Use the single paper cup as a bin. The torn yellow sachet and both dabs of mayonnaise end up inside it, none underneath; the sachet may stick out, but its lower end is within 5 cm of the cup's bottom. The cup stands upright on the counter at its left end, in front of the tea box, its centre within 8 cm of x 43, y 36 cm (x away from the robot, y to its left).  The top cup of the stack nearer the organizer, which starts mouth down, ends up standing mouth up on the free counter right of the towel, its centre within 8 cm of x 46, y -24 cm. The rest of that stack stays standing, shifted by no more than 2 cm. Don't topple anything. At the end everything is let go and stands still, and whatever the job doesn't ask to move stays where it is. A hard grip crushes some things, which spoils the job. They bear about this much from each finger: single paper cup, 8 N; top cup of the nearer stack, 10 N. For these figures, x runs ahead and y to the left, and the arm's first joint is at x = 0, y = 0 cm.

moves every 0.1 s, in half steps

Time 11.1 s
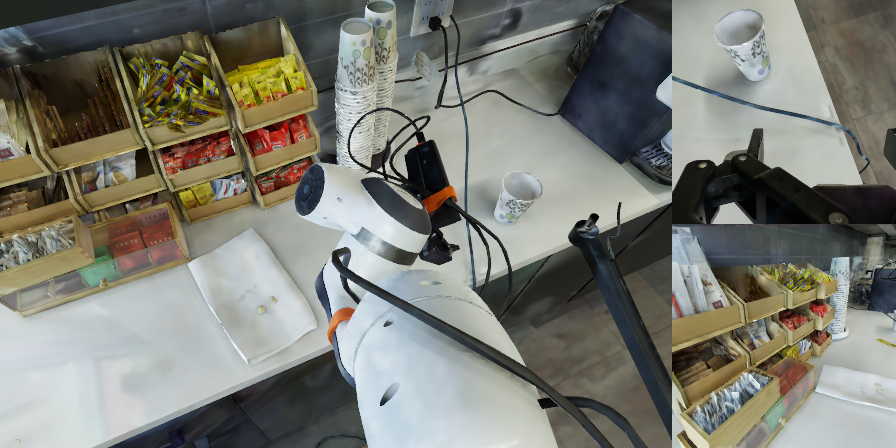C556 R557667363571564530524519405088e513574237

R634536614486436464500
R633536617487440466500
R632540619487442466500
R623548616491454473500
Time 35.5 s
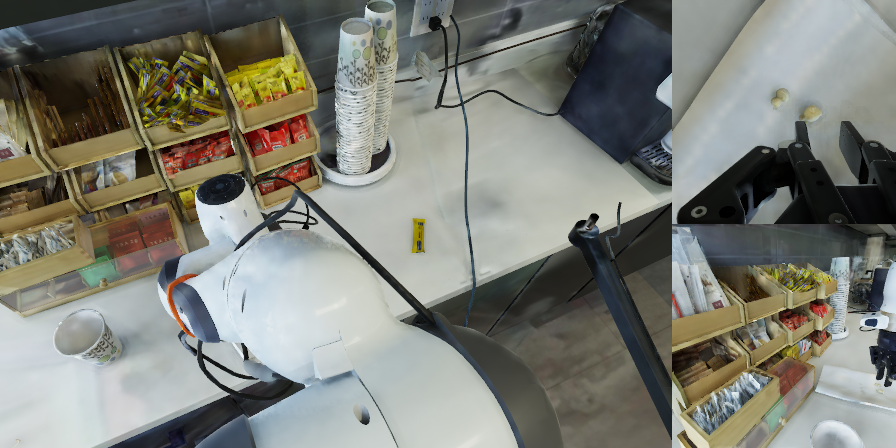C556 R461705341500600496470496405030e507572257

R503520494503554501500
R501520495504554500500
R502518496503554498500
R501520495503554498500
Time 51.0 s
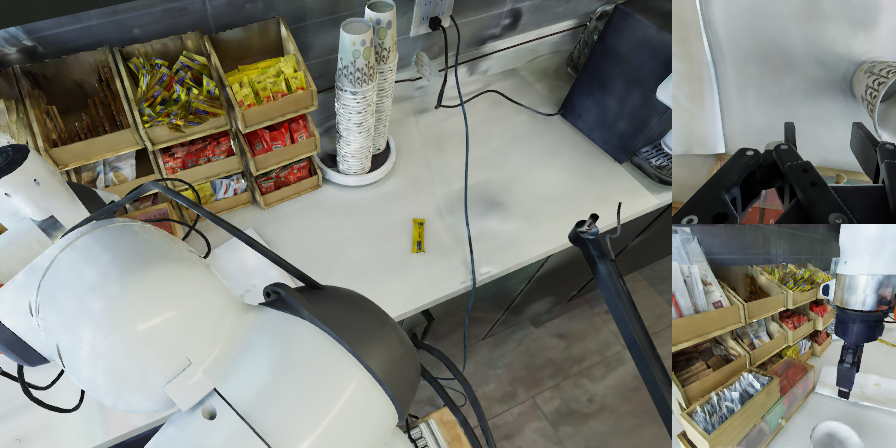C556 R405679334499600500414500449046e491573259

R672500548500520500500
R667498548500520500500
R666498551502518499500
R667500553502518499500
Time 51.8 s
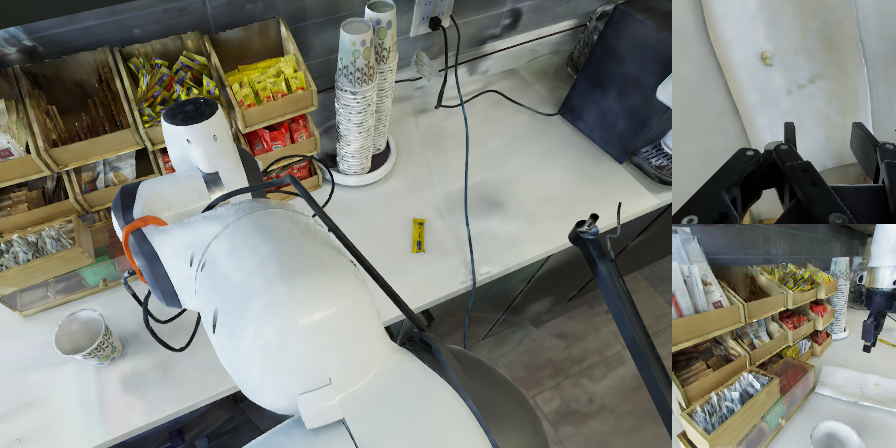C556 R453679353496600498405496470046e505572253

R664506559504518495500
R663510560503518494500
R660518564503518494500
R657526570503518494500
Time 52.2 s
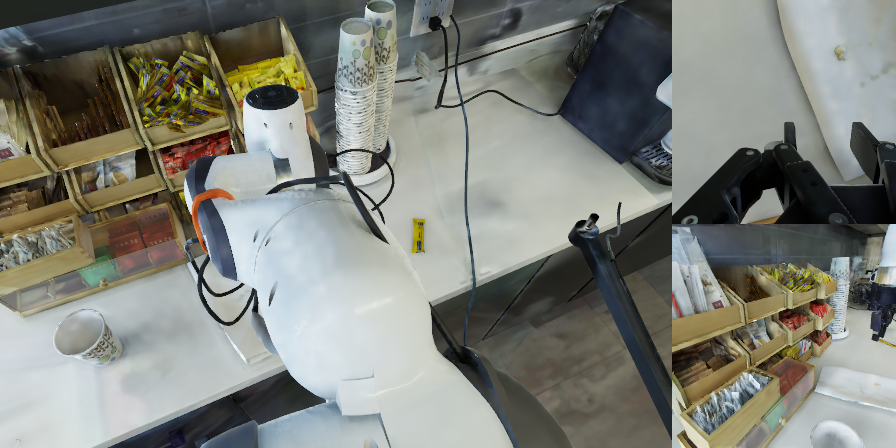C556 R480680362495600499402495482046e507572253

R657534578503518494500
R657542582500518493500
R658546584500518493500
R654548586500518496500
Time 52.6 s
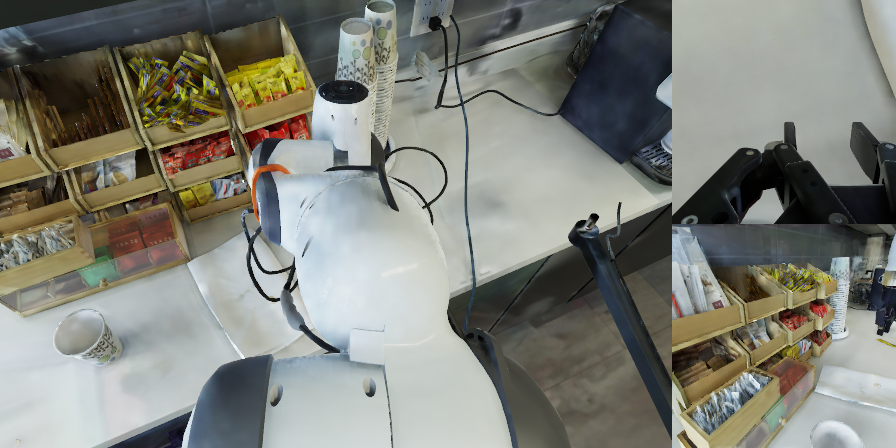C556 R500683370496600500400496491046e506572259

R654548589500520496500
R654548589498520497500
R656548589497520495500
R657550591497518495500
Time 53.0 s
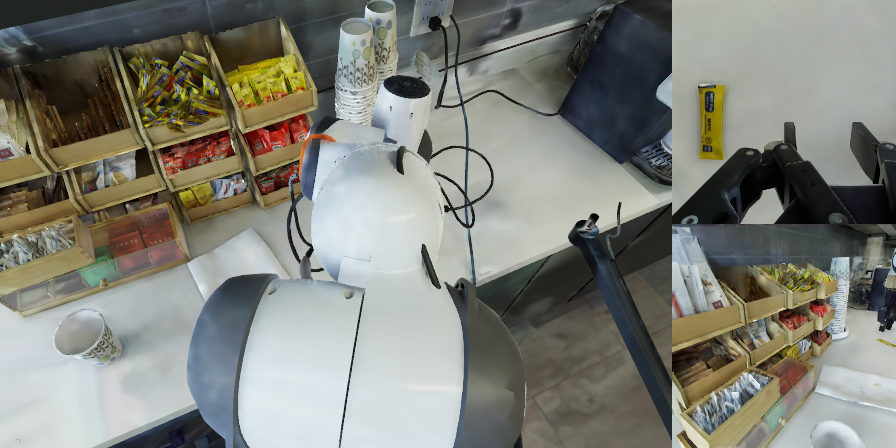C556 R522689380495600501400495503046e504575272

R650556586499516494500
R640562580497514495500
R614568568497510495500
R592572558497508495500
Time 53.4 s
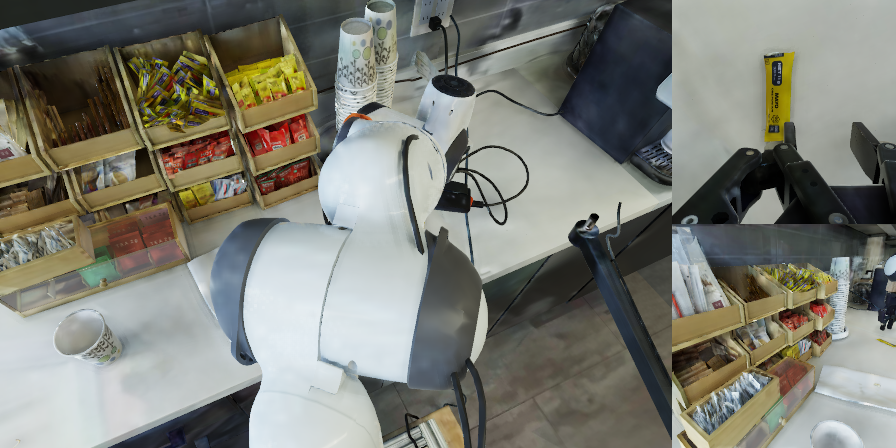C556 R542695389495600502401495512046e503581287

R562562543495504496500
R541552534
R522534526
R512520521
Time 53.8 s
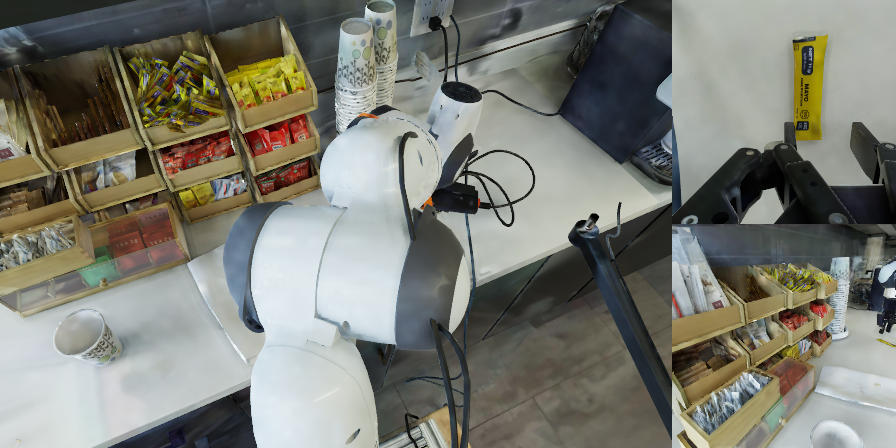C556 R549703393497600500401497514046e502586296

R509512516
R507508512
R508508509
R508508509
R507508508
R507510508
R507510508
R507510508
R507510508
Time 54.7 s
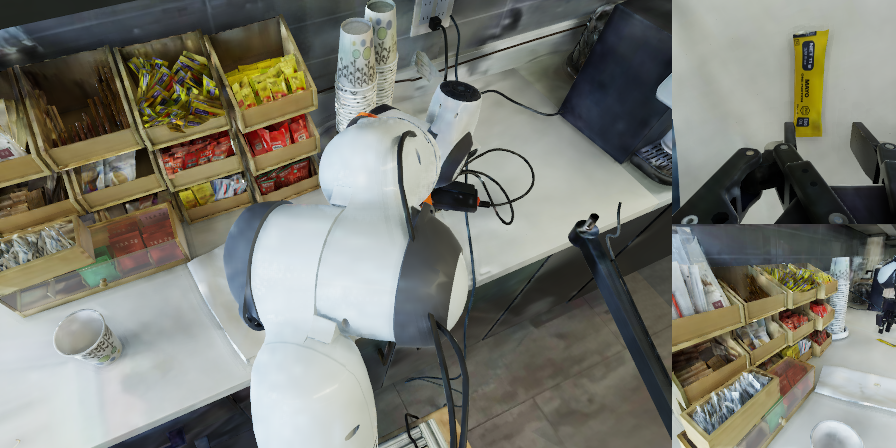C556 R550703394497600500401497514046e502587297

R507510508
R509508507
R507506505
R505504504
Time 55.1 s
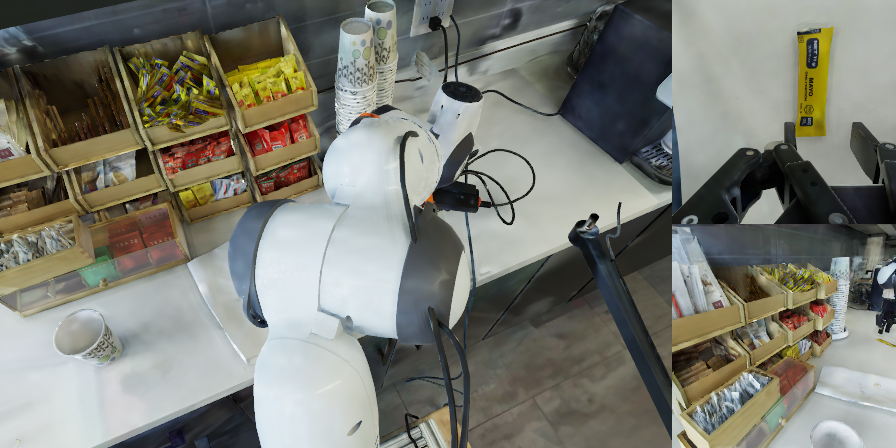C556 R550704394497600500401497514046e503587298

hold
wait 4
R500506500
R500512500
R500514500
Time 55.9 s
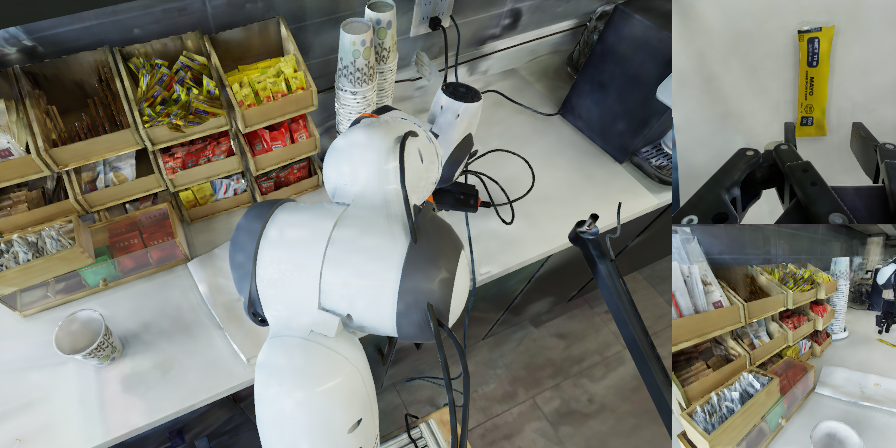C556 R550704395497600500401497514046e503588298

R501518502
R503520501
R503518501502498499500
R503518501
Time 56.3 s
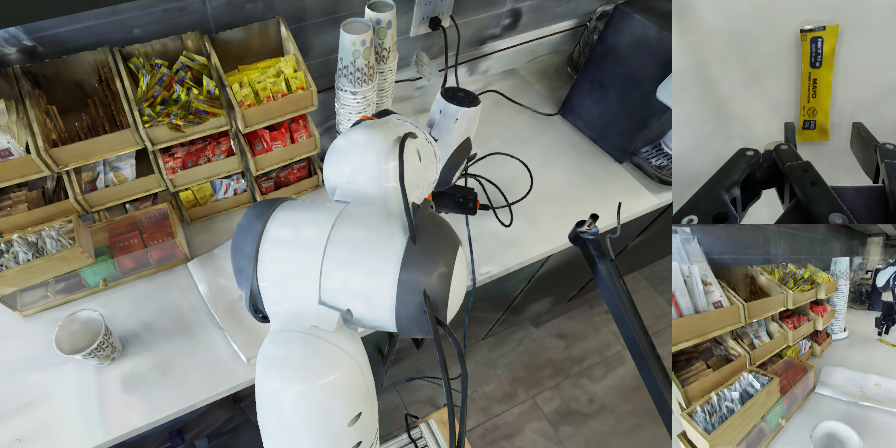C556 R551707395497600499401497513046e503589300

R500518500
R499516498
R499518498
R499520498
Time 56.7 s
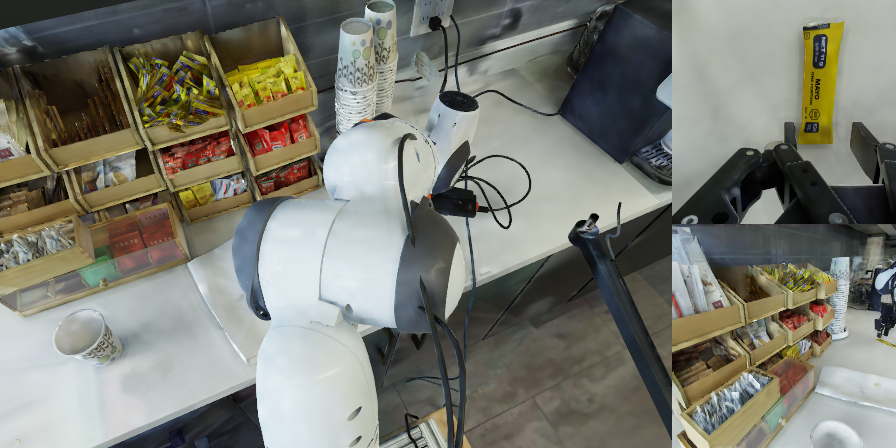C556 R551710395497600500401497513046e503590301

R498518497
R500518496
R500518496
R500514496
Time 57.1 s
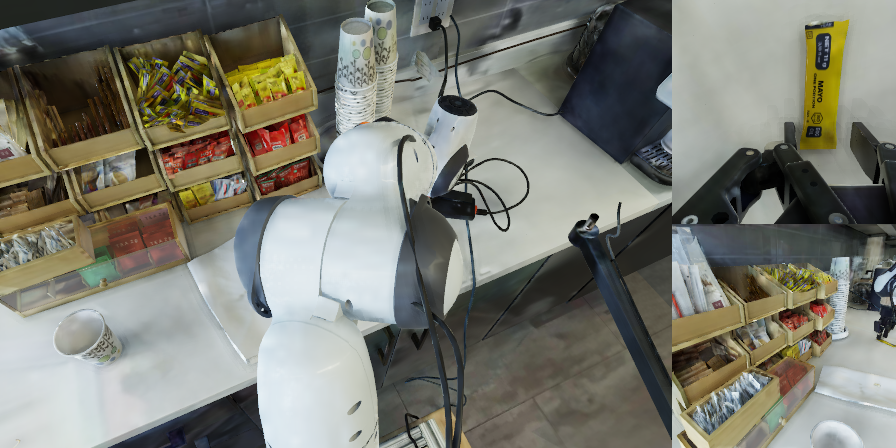C556 R551712395497600499401497513046e503591302

R498514497
R498512497
R497512495
R497514495
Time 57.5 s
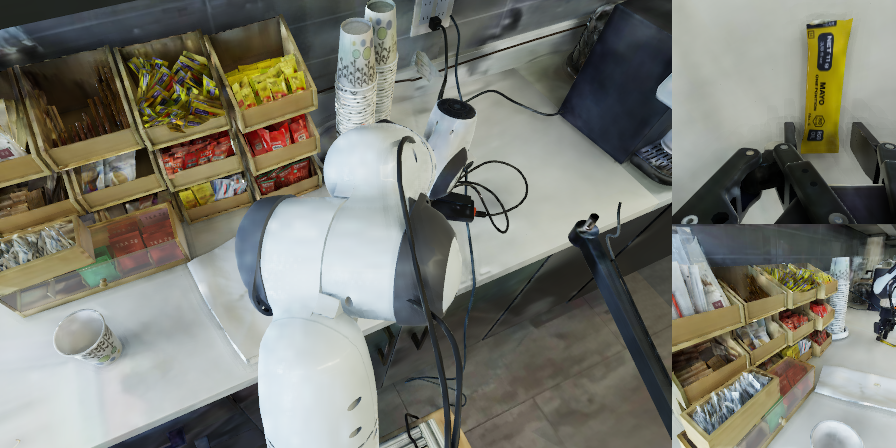C556 R551714395497600499401497513046e503592303

R499514494
R499516494
R499516494
R499516494
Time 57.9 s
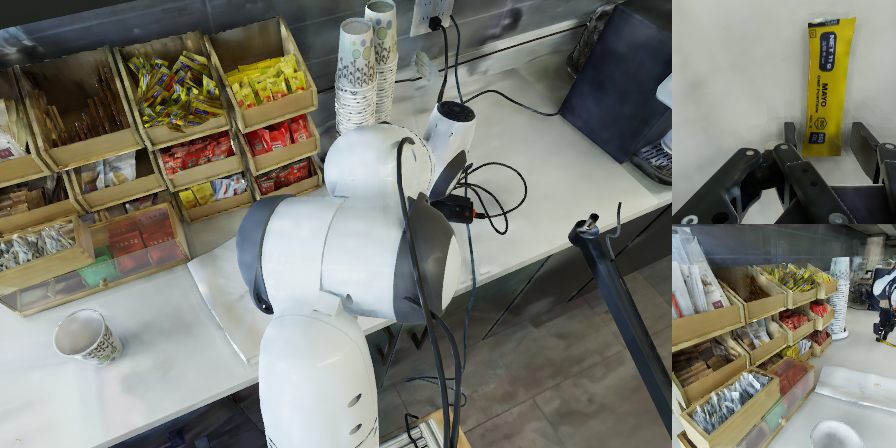C556 R551715396497600500401497513046e503592304

R499518494
R498522492
R500500500
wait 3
R504498500
R509498499
R512498497499500498474
R515498498499500498474
R511498498499500498476
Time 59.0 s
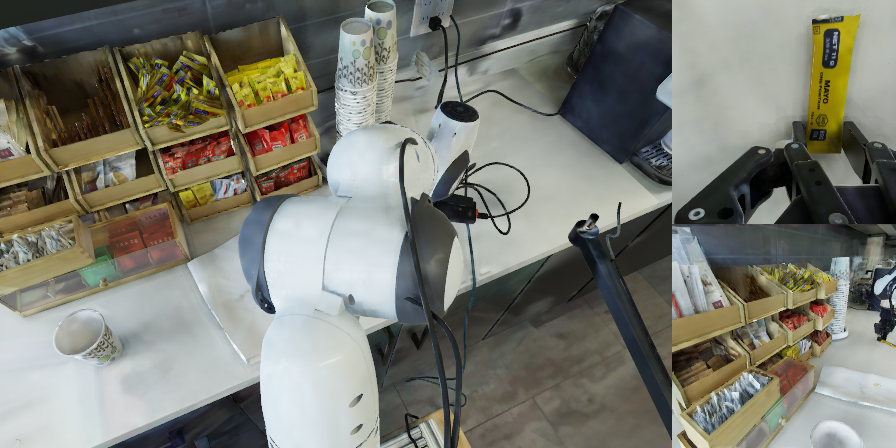C556 R553715396497600500401497513032e504592304

R506500499499500498486
R503498498499498498490
R502496499499498498490
R503486498499498498490
R503476498
R502452496
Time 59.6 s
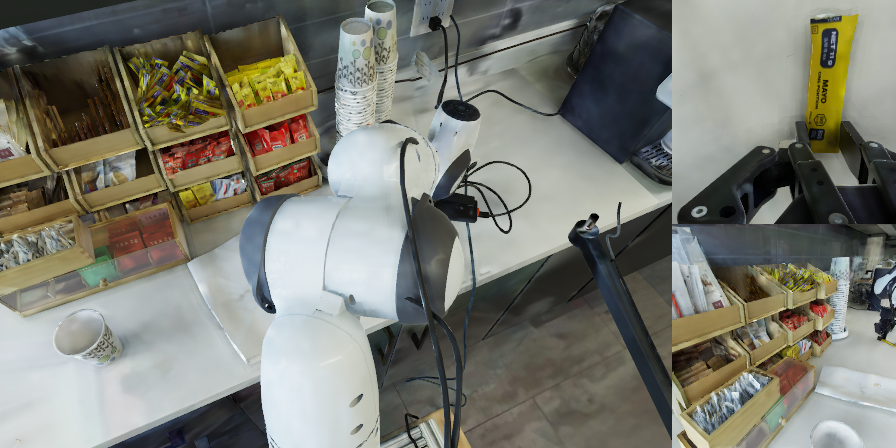C556 R553714397497600501401497513029e504592303

R500430493
R500404488
R498384480
R496382477496502500490
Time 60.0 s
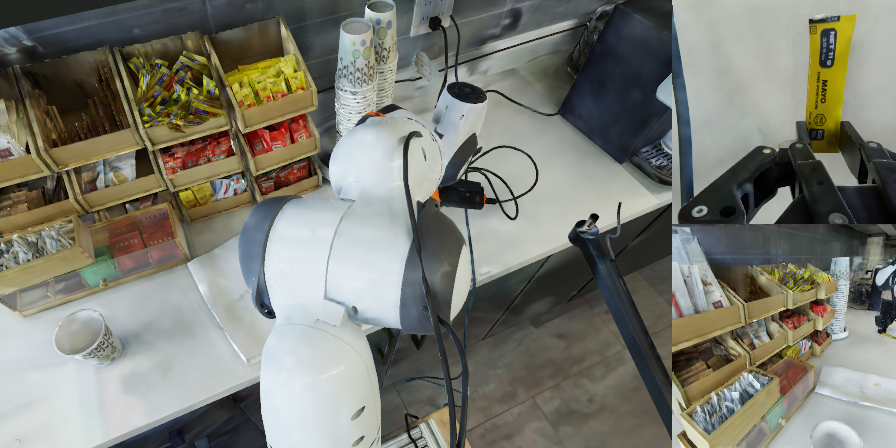C556 R554704399497600503401497511029e504589300

R495390475493504500490
R492416475493504500490
R495440475493504500490
R495464475492504498490
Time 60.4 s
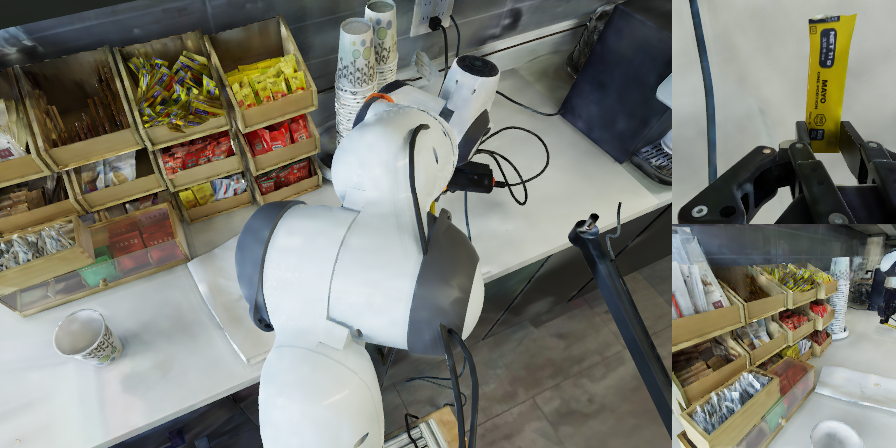C556 R554692399496600503401496511029e505586295

R498480476492504498490
R498486476492504498490
R496488477494504497490
R497488479494504497490
R497488479494504497490
R499488478494504497490
R499488478494506497490
R499488478494506497490
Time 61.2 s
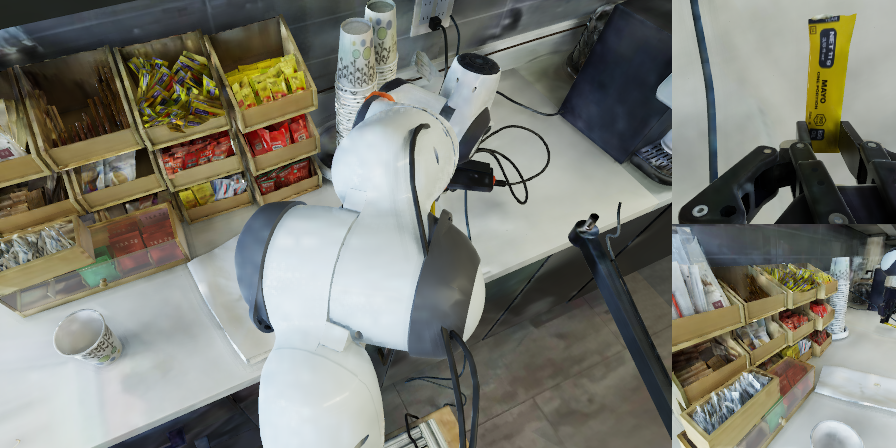C556 R553691398496600503401496511028e505586295

R499488478494504497490
R499488478494504497490
R499488478494504497490
R499488478494504497490
R499488478494504497490
R499488478494504497490
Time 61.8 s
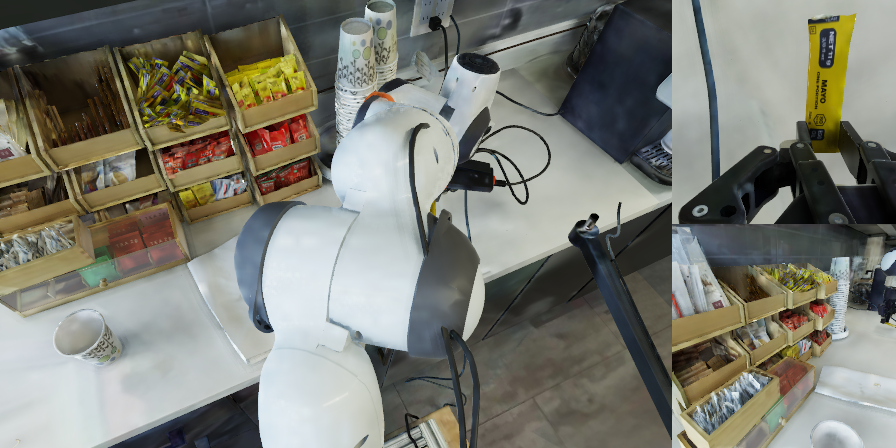C556 R554691398497600502401497512028e505586295

R495488480495504499490
R494490485
R496494489
R497498490
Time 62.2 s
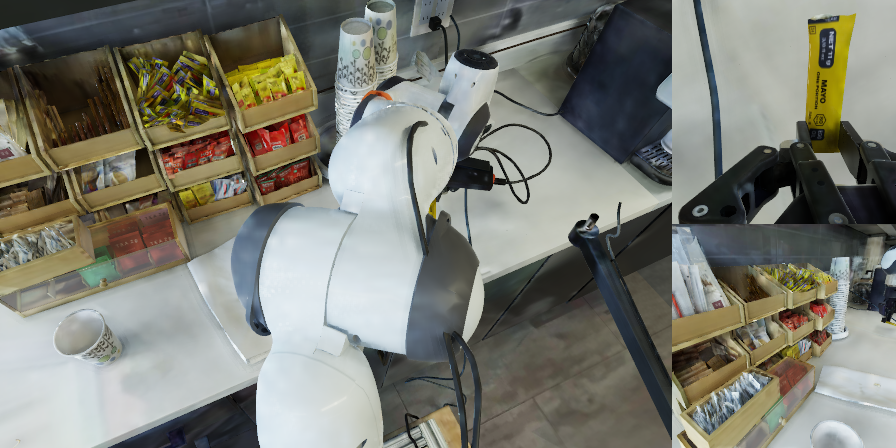C556 R553690397498600501401498513028e504585294

R498500492
R498502492
R496502493
R496500493
R496500493
R496500493
R486498487500494500490
R474496483503490501490
R441488470506478503490
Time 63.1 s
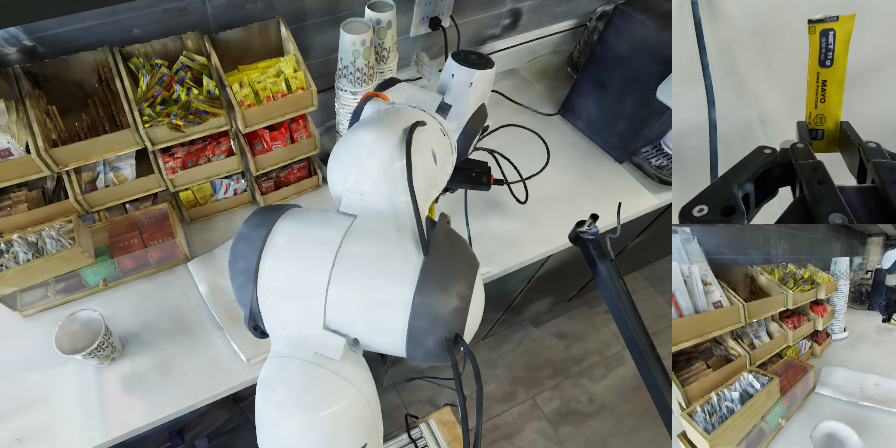C556 R552690396498600500401498512028e504584293

R412482461513468506490
R382474449520454507490
R360470438526446508490
R347466429528440509490
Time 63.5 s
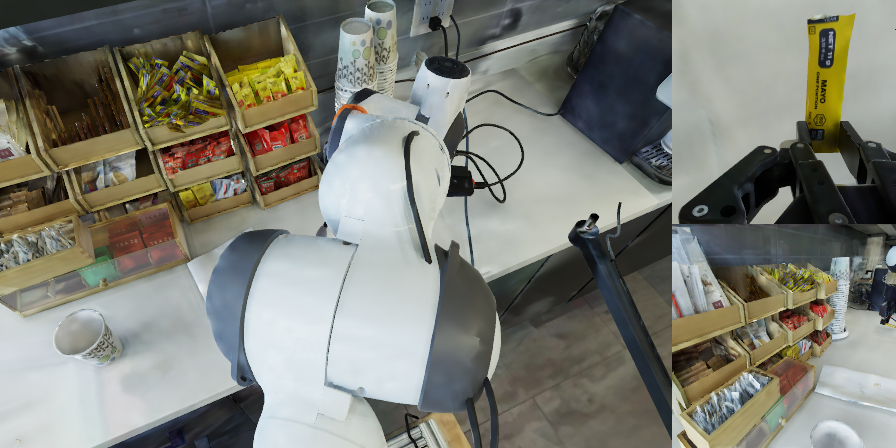C556 R535687389494600504401495491028e504578280

R342464423529438511490
R343464422531438510490
R346464423531438510490
R349464424531438510490
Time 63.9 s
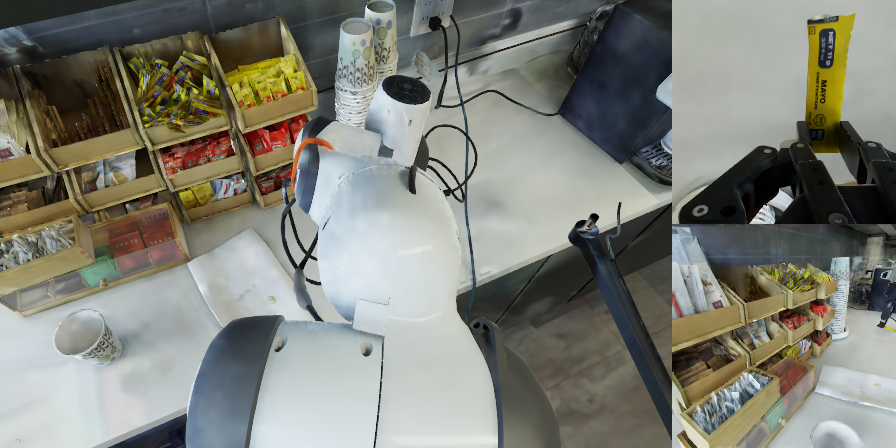C556 R511682379487598512408492462028e506573261

R350466426530440508490
R353464426530440508490
R353464431530440508490
R354466432529440511490
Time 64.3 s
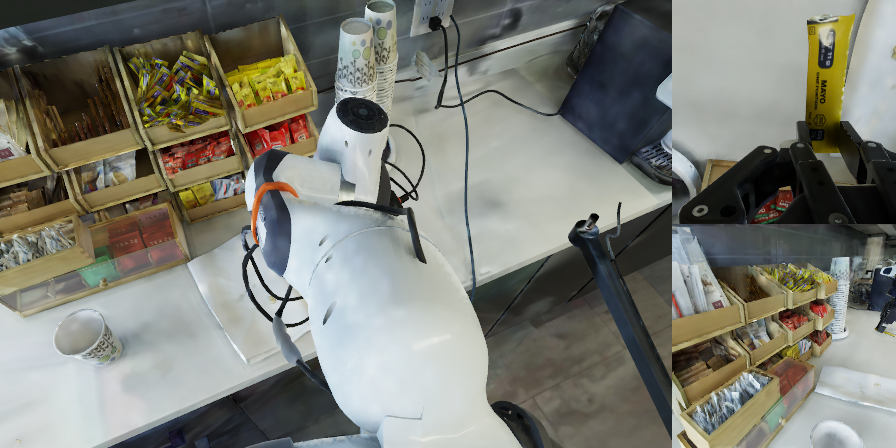C556 R491678369479596516421493439028e510572247

R354466432530442515490
R350468435527444522490
R349470436523446528490
R350472437518446536490
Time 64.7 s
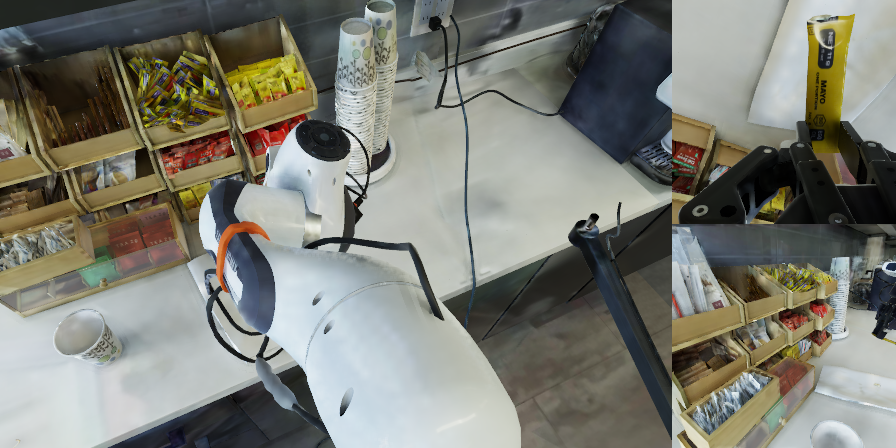C556 R465673357464592516446494416028e518575237

R351474439516448539490
R353476442514448540490
R352476445513450541490
R351476448513450541490
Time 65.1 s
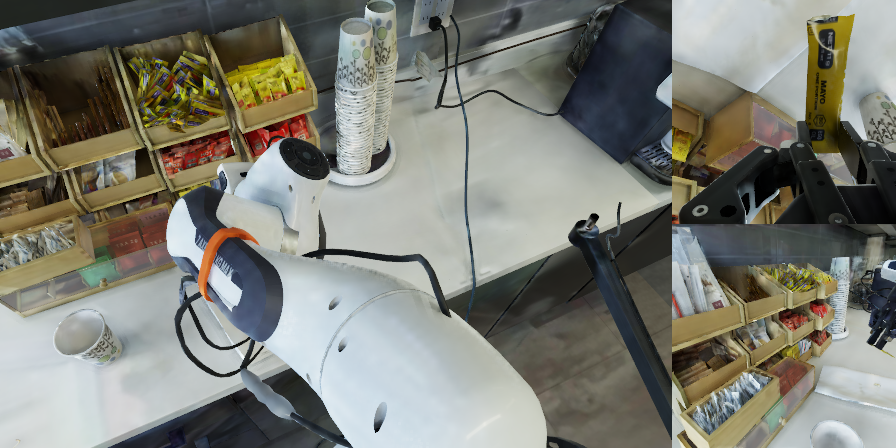C556 R445670346447584508469489405028e524576238

R352476450513452541490
R353476451513452539490
R353476454513454539490
R351476460513454539490
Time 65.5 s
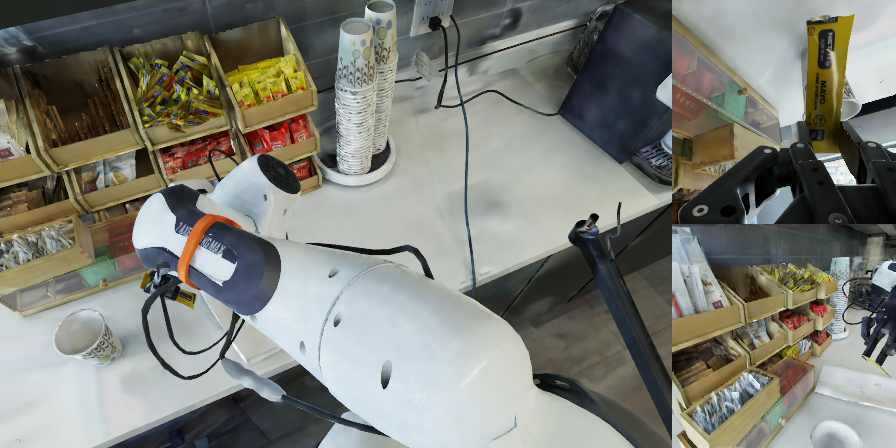C556 R419666332429570490502488401028e528577248

R351478467513454539490
R351484471511454535490
R350488474510454533490
R359500481511462526490
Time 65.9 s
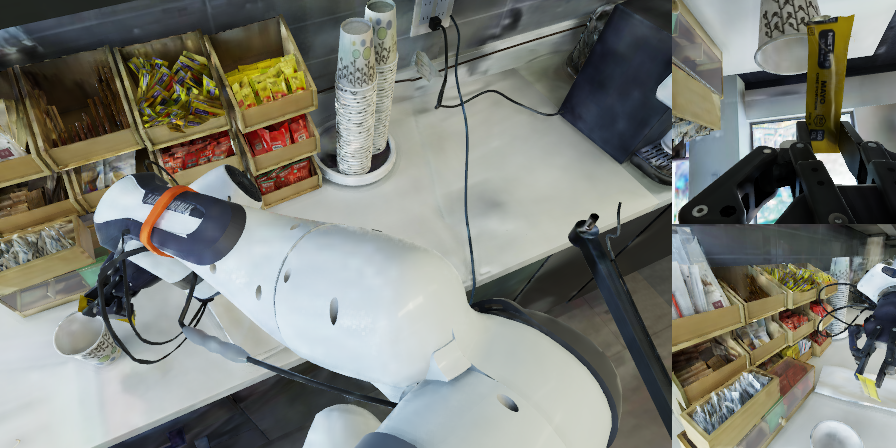C556 R398663321421555473528492404028e523576260

R368512489512470521490
R388534498513482514490
R406550506511490507490
R433566516509498504490
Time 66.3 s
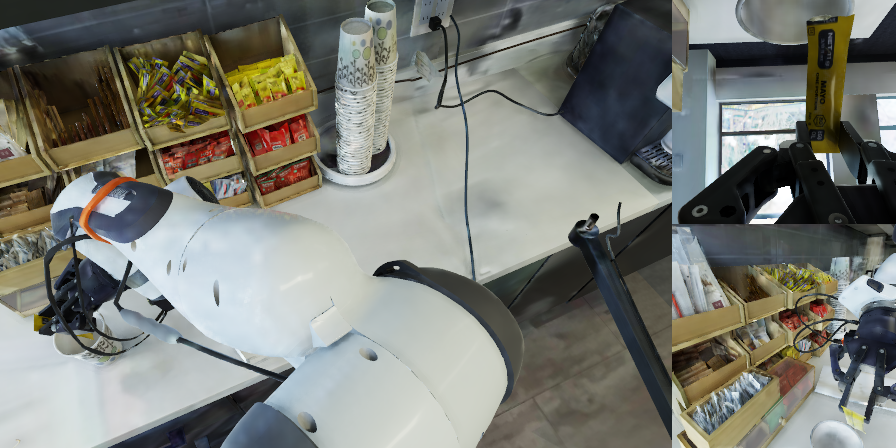C556 R383666315421550464539496408029e507574265

R454574525508500502490
R475580533508502502490
R490584538508504502490
R495582540508504502490
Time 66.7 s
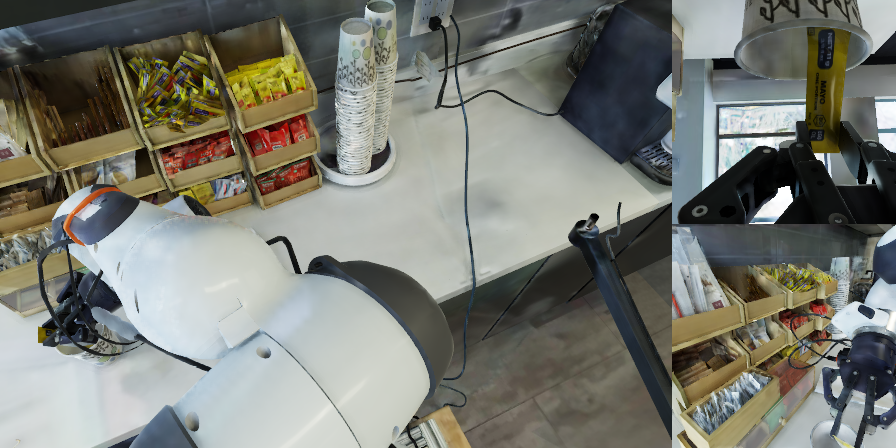C556 R380675314421549464540496408029e496573266

R499578538508504502490
R498564536509502499490
R498550536509502499490
R495532535508504502490
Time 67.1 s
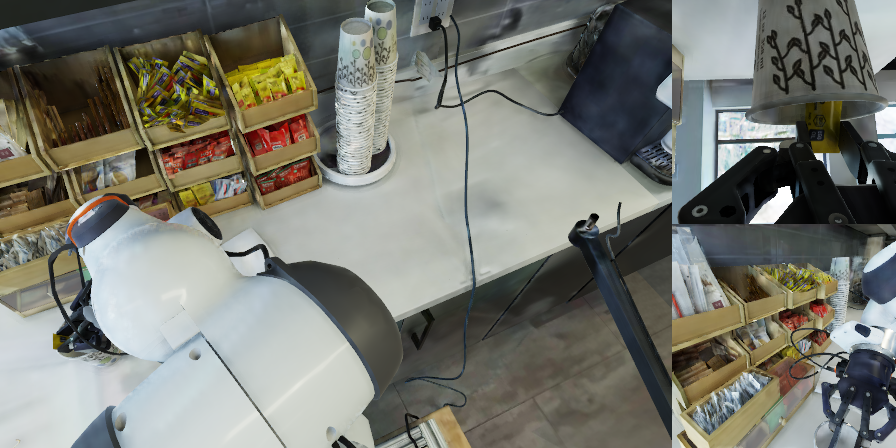C556 R381684315421550464540496408029e487574266

R493518536506504503490
R495510535506504503490
R494506534506504503490
R494506534506504503490
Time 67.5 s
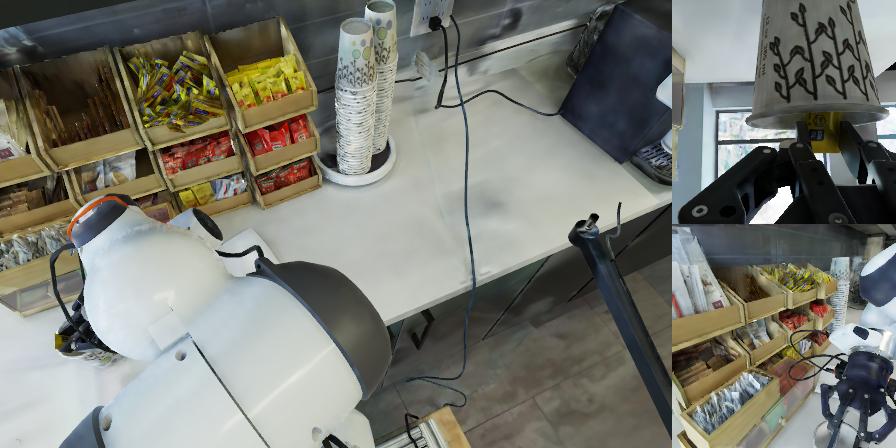C556 R381685315421550464540496408029e485575266

R493506532506504503490
R495508531508504502490
R495508531508504502490
R495508531508504502490
R495508531508504502490
R495508531508504502490
R496508528505504501490
R496508521
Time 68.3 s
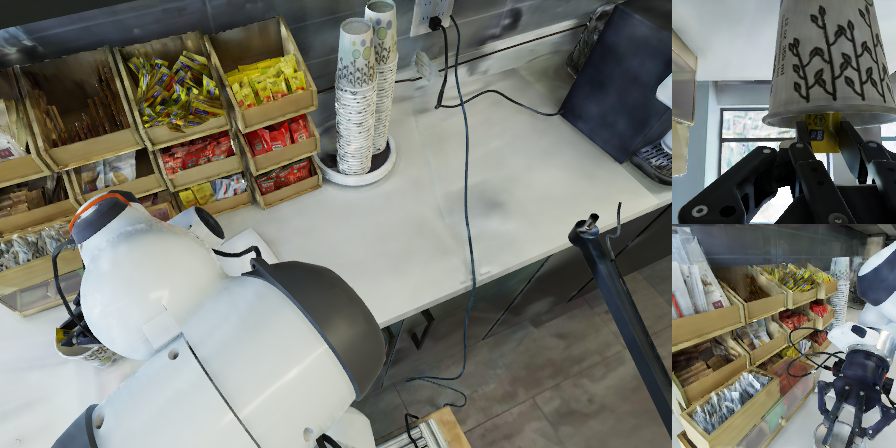C556 R380685318420550466539499408029e484575266

R497506511
R498504504
hold
hold
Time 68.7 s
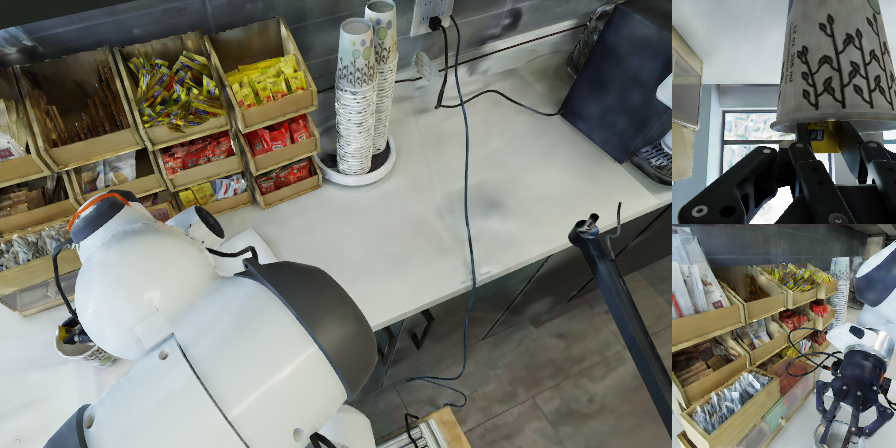C556 R380687319421551467538499408029e483575266

hold
hold
hold
hold
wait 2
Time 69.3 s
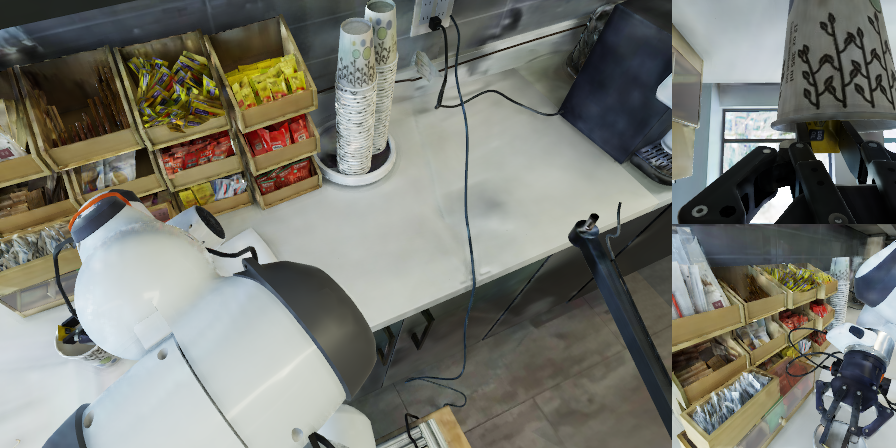C556 R380686319420550467538500408029e482575266

hold
hold
hold
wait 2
R500500500500500500514
